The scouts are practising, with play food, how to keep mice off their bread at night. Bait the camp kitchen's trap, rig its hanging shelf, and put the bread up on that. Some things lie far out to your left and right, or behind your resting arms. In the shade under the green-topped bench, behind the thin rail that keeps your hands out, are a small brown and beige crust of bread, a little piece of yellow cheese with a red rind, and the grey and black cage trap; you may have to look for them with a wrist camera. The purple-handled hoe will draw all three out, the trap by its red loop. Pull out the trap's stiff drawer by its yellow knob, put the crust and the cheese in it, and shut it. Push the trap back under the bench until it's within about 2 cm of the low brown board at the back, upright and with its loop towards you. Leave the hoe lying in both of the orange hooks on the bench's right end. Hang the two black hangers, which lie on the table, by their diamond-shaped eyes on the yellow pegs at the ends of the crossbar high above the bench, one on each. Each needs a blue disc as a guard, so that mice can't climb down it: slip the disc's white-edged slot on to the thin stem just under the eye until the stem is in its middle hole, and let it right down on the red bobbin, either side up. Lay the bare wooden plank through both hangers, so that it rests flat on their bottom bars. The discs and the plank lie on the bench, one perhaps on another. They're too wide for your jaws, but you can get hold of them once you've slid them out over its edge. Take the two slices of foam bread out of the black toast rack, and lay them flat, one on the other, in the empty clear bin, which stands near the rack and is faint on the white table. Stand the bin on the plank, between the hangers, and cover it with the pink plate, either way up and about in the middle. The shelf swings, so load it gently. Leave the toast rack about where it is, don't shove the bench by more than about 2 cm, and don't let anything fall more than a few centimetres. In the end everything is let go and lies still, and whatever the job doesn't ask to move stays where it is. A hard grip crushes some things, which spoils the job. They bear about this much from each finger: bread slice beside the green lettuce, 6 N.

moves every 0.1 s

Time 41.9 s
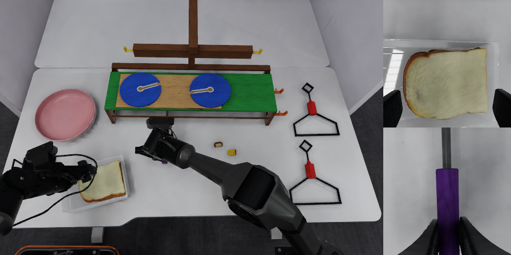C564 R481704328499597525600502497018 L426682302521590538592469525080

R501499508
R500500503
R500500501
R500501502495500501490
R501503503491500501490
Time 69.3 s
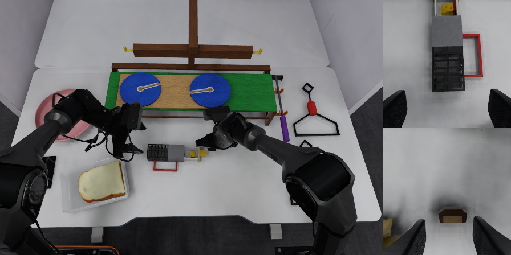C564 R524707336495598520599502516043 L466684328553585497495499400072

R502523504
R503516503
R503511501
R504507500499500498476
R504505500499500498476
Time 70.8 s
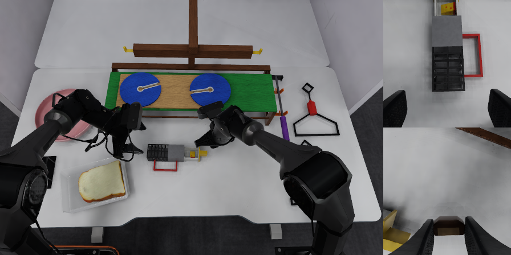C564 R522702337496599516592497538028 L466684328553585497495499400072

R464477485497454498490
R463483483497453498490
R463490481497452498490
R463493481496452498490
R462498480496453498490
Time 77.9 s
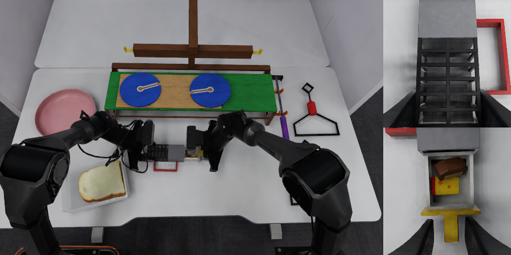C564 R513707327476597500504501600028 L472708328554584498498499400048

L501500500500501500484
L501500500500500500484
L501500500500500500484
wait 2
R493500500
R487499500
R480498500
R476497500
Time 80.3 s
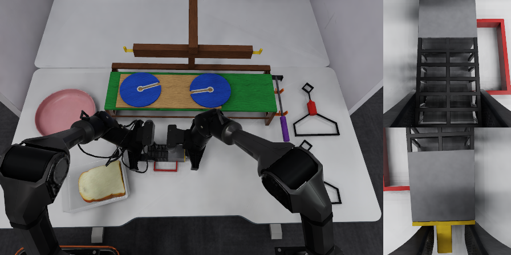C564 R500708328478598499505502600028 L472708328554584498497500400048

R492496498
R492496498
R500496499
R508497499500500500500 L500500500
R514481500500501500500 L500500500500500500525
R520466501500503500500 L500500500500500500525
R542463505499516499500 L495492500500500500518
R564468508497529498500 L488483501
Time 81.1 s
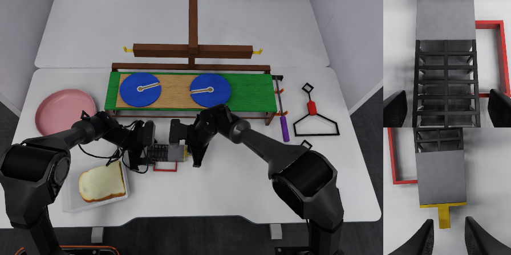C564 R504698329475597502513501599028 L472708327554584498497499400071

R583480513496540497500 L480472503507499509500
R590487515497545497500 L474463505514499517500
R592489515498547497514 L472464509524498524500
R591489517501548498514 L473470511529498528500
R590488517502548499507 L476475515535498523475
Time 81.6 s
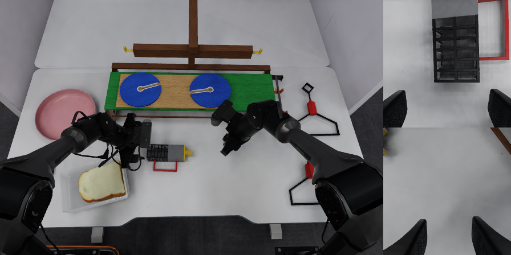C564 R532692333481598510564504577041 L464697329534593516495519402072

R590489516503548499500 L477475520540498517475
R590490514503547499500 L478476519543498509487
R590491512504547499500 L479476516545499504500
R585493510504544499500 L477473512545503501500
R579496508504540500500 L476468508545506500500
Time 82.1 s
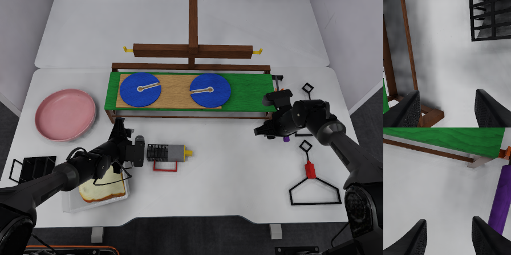C564 R568688339493597525599503516041 L454691335522571567488570430048

R556505507503527499500 L477467506537511498500
R535514505502516499500 L478468505529516498500
R519513501501506498500 L481473501519520497500
R513511498499502498500 L485479496513523497500
R512507496 L488485493508523496500
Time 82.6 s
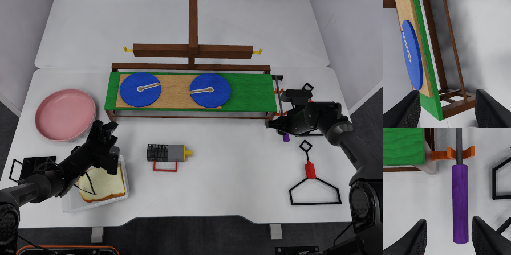C564 R576689342498596529600503498041 L445682337538546580480589458048

R512506496 L489488492505522496500
R511505496 L494490495504515497500
R511505496 L498493497502508497500
R509505496 L501496498501503498500
R506503497 L500496500
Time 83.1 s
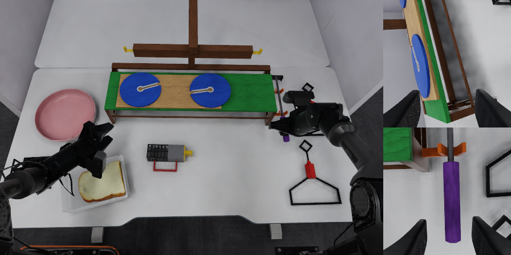C564 R579691341499596528600502497041 L442680335554542573476591466048

R503502498 L499496501
L499496501
L500497501
L500498501
hold
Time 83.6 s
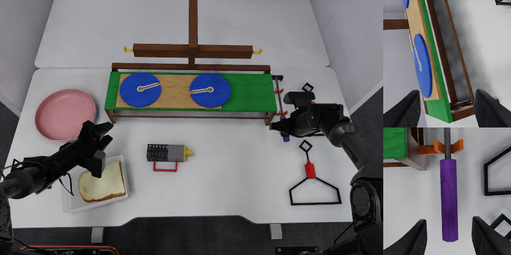C564 R579691340500596527600501497041 L442679335554541573477591466048

hold
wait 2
R500506503
R500513505
R500520507
R500524508
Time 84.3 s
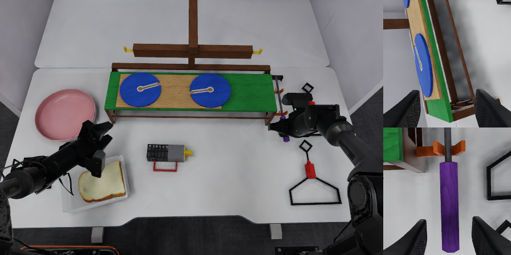C564 R579695342500596527600501497041 L442679335554541573477591466048

R501521507
R501518506
R501510504
R500505502
R500501501501501500460
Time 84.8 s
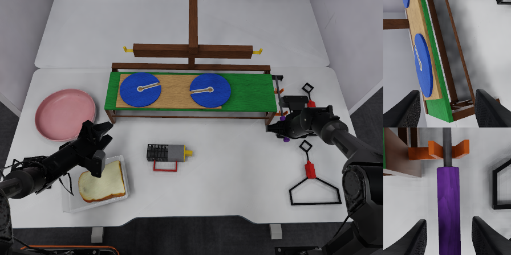C564 R580701344500596527600501497034 L442679335554541573477591466048

R500500500501501500460
R500500500500501500473
R500500500500501500483
R500500500500501500483
R500500500500501500483
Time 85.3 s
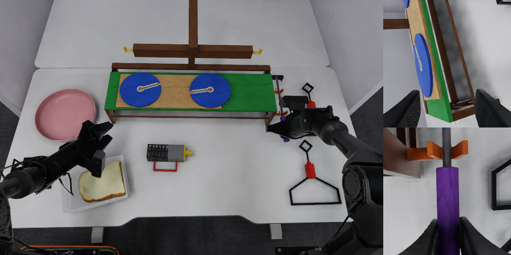C564 R580701344500596528600501497017 L442679335554541573477591466048

R499489500504500501490
R499478500508500501490
R494464495512500501490
R489453493515499501490
R473454478512498501490
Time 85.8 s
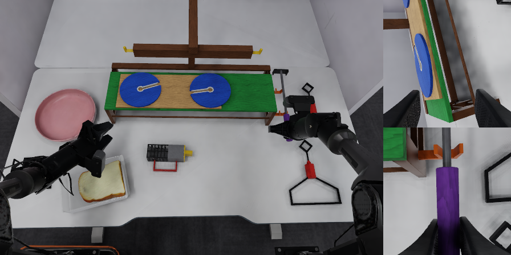C564 R578691341500593537600502496017 L442679335554541573477591466048

R458460464508497501490
R448471452503496502490
R445480446500496502490
R444488443499497502490
R444492443499497502490
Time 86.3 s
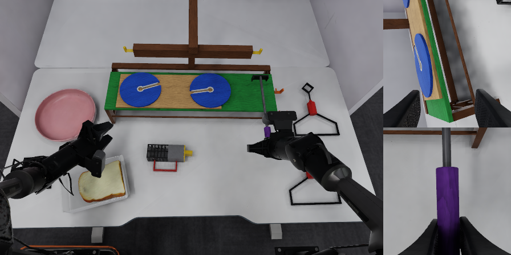C564 R556681322495591541600504503017 L442679335554541573477591466048

R443495444501496504490
R443497445503496505490
R442501446503495507490
R442503447503495508490
R443508447501496507490
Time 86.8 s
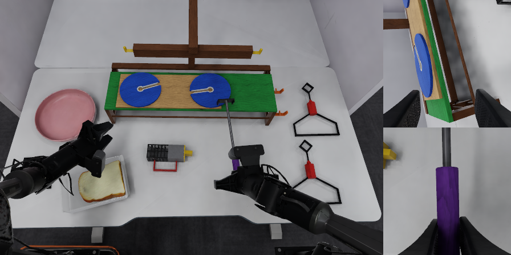C564 R530682300485589543599511511017 L442679335554541573477591466048

R443511447501496506490
R445518448500498503490
R447522448499499500490
R447521450
R446520450500502499490
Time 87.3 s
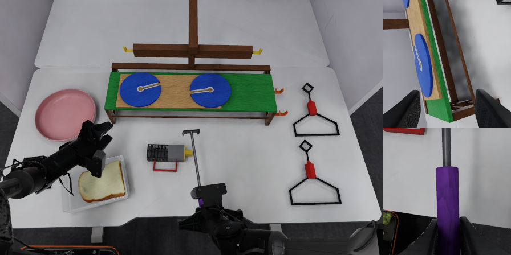C564 R506691278480589541598515515017 L442679335554541573477591466048

R446519451499504498490
R445519451498505497490
R448517456495510494490
R451516460493514491490
R461512463491513489490
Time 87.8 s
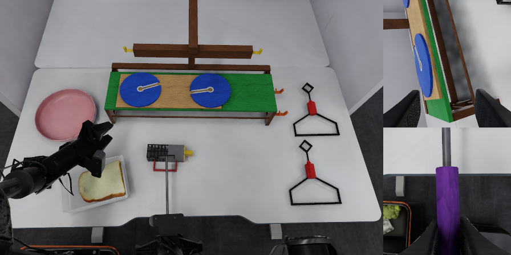C564 R483699262489592537599511502017 L442679335554541573477591466048

R473507472489511488490
R490503485492507490490
R499500491496503493490
R504499496499501496490
R504499499
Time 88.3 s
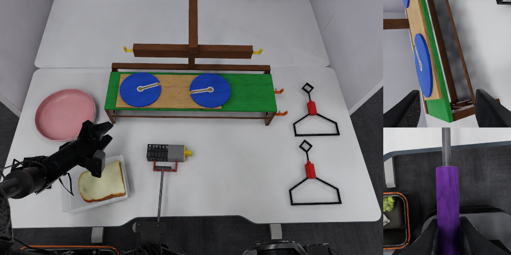C564 R477701257498595530600503494017 L442679335554541573477591466048

R503499499
R502499499
R502498499
hold
hold
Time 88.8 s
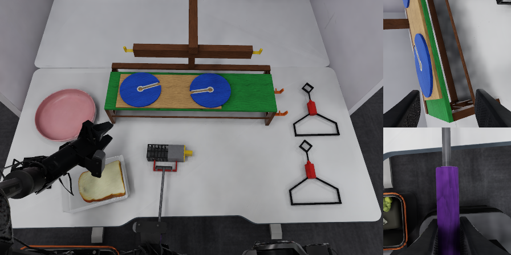C564 R478700257500595530600502494017 L442679335554541573477591466048

hold
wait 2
R500503507499500500490
R500506514498499500490
R500508517497499500490
R500509519497499501490
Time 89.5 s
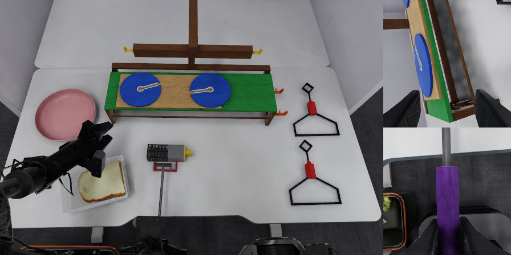C564 R478701260500596528600501495017 L442679335554541573477591466048

R500508513
R501506507
R500509503498500500490
R500513502497500500490
R500515502496500500490
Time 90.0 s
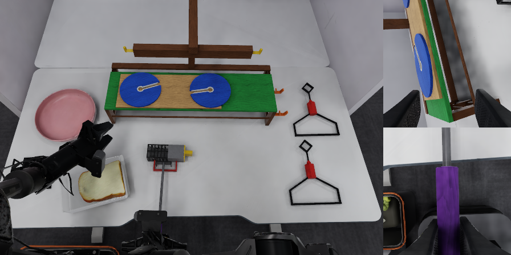C564 R478703262500597526600501495017 L442679335554541573477591466048

R500515502496500501490
R501511502
R501508502
R501505509
R501504517
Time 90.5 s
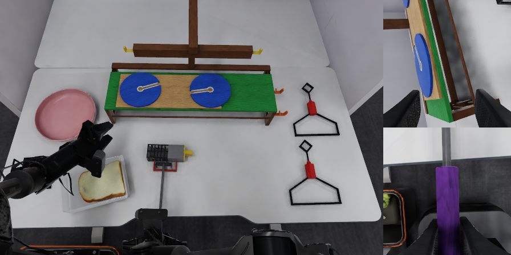C564 R478706263500597523600501496017 L442679335554541573477591466048

R501504528
R501504536
R501504543
R500503548500499501490
R499501550
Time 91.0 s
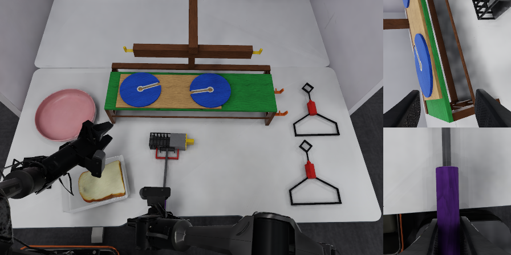C564 R480706278502597522600499495017 L442679335554541573477591466048

R498500551
R497500551501499502490
R497500551
R497500550
R498500551501498502490
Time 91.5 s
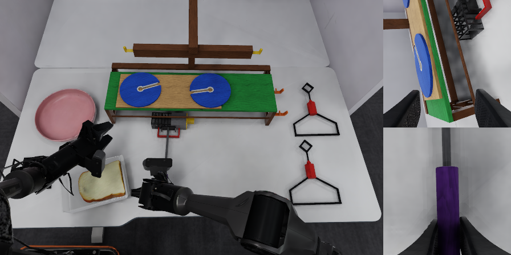C564 R481706298501597523600500496017 L442679335554541573477591466048

R498500551
R499500551
R499499551
R500499551
R501499547
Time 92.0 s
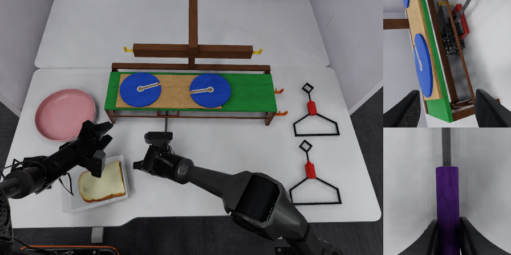C564 R480706318499597523600502497017 L442679335554541573477591466048

R501499542
R502499535
R501499530
R501499526
R501499524
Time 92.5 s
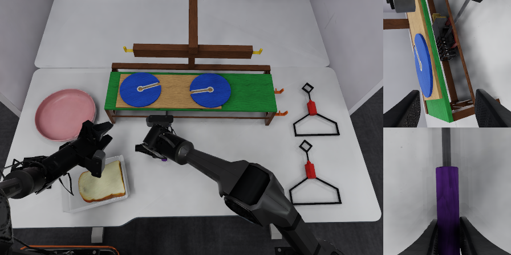C564 R480707330499597523600501498018 L442679335554541573477591466048

R501499517
R501499511
R501500501502501501490
R500501494503501501490
R500501494503501501490
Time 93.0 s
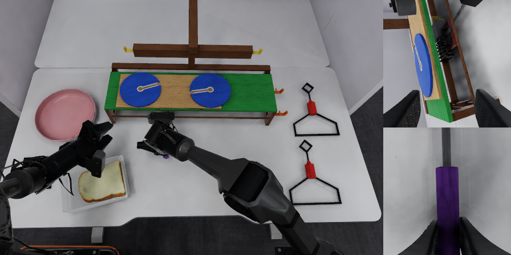C564 R482707332501597523600500498018 L442679335554541573477591466048

R499500497
R498498499506500502490
R498497500510500502490
R497496501509500502490
R495494503507500502490
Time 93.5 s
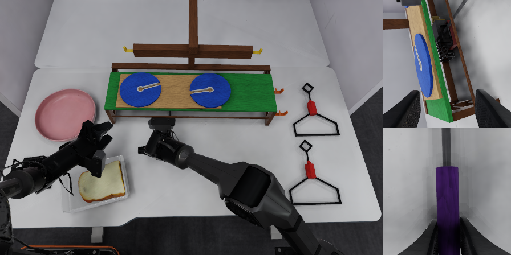C564 R482709330502596528600499496018 L442679335554541573477591466048

R495493504504500503490
R496493504503500503490
R496493494502499503490
R496492485502499503490
R496493473501499502490
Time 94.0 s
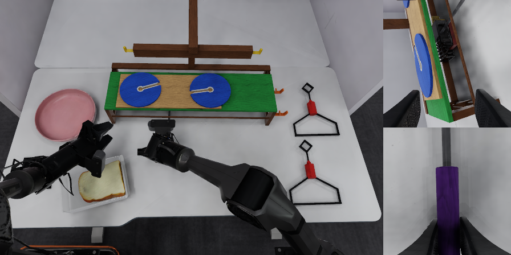C564 R482708328501596529600500497018 L442679335554541573477591466048

R496494466
R497497463499500502490
R497499463498500502490
R497501462497500502490
R497502460497500502490
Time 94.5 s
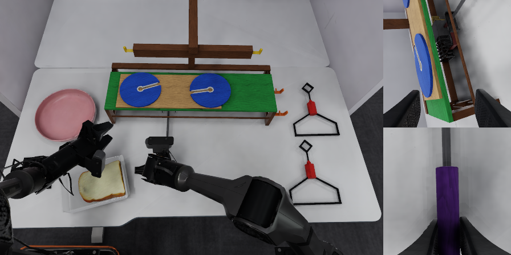C564 R482707312502596527600499498018 L442679335554541573477591466048

R497501456
R497500453
R497499461
R497499470
R498499485
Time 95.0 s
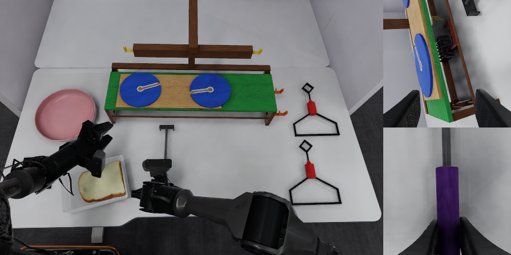C564 R481707296501597525600500498018 L442679335554541573477591466048

R499499495
hold
R500498501
R500498501
hold
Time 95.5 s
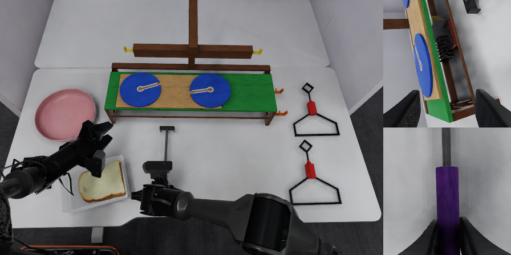C564 R481707295500597526600501497018 L442679335554541573477591466048

hold
hold
hold
R507494496501499500490 L507500507501496499500
R513488492502498501490 L513501515502492497500
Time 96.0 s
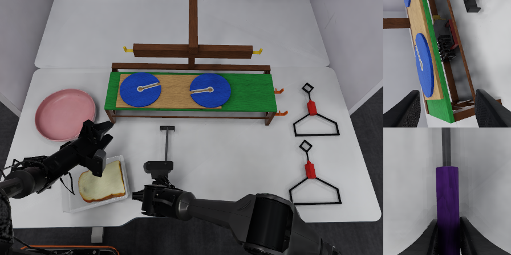C564 R482706295500596527600501498018 L443679337553540575478592467048

R527475488506497502490 L520501526502486496500
R536466486508495503490 L523502532502481495500
R546458493511494503490 L522504535503478496500
R551454502512493503490 L519505536504476497500
R555458518511494502490 L517508527505476498500
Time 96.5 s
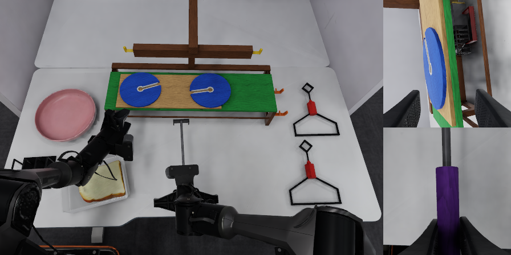C564 R499690291494592538600505505018 L454681349536534587491594467048

R558464529509495501490 L517508517506475498500
R560475541505498500490 L510511506506478500500
R561483547 L504513500506480502500
R560490549499501500490 L498508499504487502500
R560494548497504501490 L497502500503493501500
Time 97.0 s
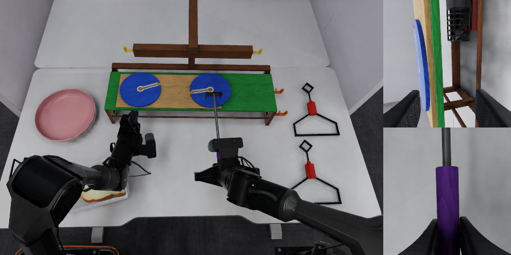C564 R525680308493590544600506505018 L458687350512530595497596470048

R560498546496506502490 L498497501502497500500
R561500544496508502490 L500496501
R562502543496509503490 L500497501
R562502543497509503490 L500497501
R561502545500508503490 L501497501
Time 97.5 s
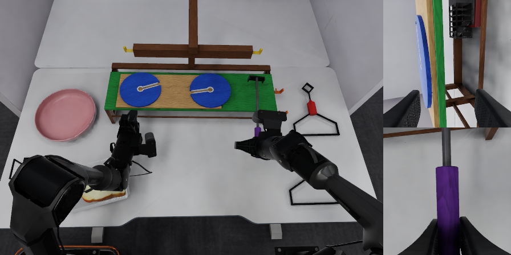C564 R550681323496592539599508492018 L458687351510529595498596472048

R561504546501508502490
R560511545499504499490
R560516545497500496490
R547528539493493495490
R535536531489488495490
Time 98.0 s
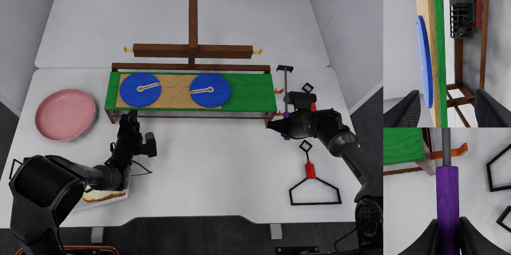C564 R577687340501594535599503489018 L458686351510528595498596472048

R518535519491490497490
R508531509493493499490
R502518504497497500490
R501508505
R500506506
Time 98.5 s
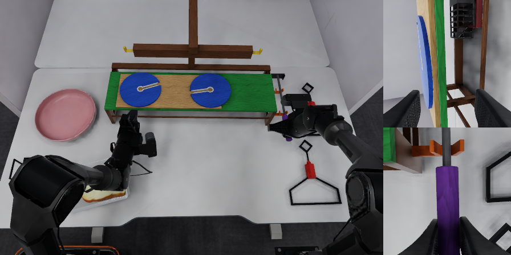C564 R580696342501596527600500497018 L458686351510528595498596472048

R500510506
R500513505
R500515503
R500512501
R500508501
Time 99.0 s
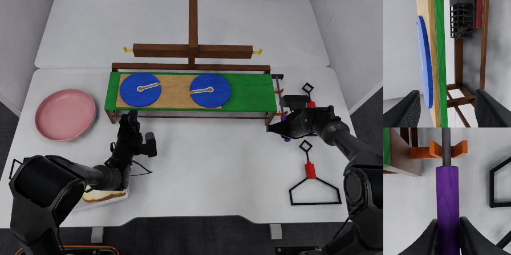C564 R580699343500596528600500498018 L458686351510528595498596472048

R501505502500501501519
R501504502500501501519
R501505502499501501515
R500504501
R500502501
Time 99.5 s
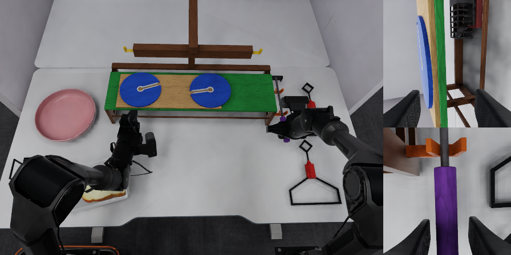C564 R580701343500596527600500497035 L458686351510528595498596472048

hold
R500499501
R500491498
R500483494
R505469492499507502500
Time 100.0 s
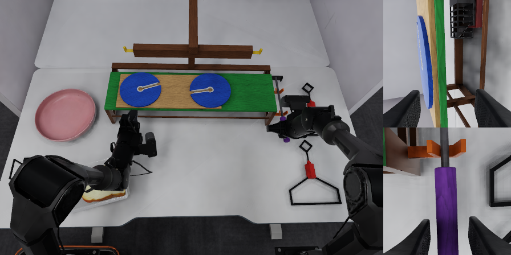C564 R580698343500596527600501497035 L458686351510528595498596472048

R509457492499513503500
R519465498498525505500
R527477503497535507500
R533495508495541507500
R535507511494543507500
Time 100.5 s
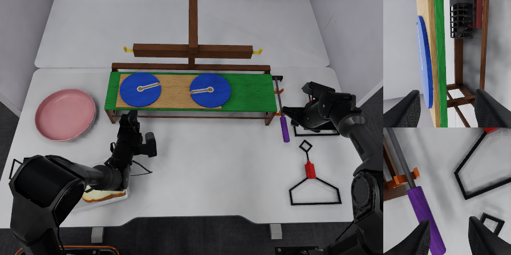C564 R589688345502597525591509459035 L458686351510528595498596472048

R533520520494543506495
R532527528495543505495
R526529534497537504500
R521528535499532502500
R514525523499520501500
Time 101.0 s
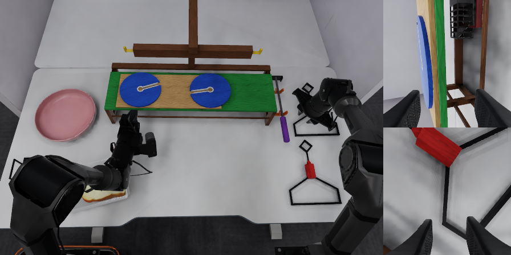C564 R600699359507598519557512418031 L458686351510528595498596472048

R508521512499511499500
R505513503499504499500
R504505501
R503499502
R503498502
